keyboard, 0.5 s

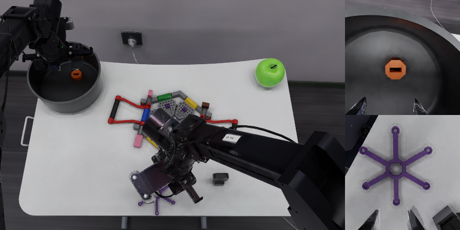R 5 777 193, -18 98 -12, -54 0 84, 27. L -269 762 495, 5 98 21, 100 -7 6, 42. Camera 841, 1 91 42, 100 -2 0

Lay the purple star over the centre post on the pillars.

R> x1 L> f5 w1
